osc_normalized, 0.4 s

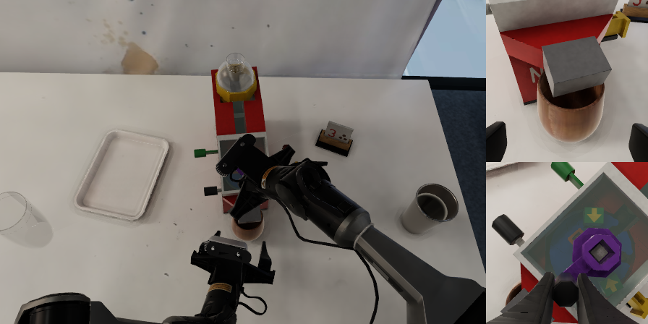R 337 -29 201, 47 34 -81, 76 -63 18, 16. L 241 -17 92, 85 -19 -50, -22 -98 0, 92. Camera -5 -18 854, 50 0 -86, 2 -100 1

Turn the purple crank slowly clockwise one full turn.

[0.005, -0.034, -0.003, 0.018, -0.024, 0.026, 0.79, 0.000, 0.000, 0.000, 0.000, 0.000, 0.000, -0.85]
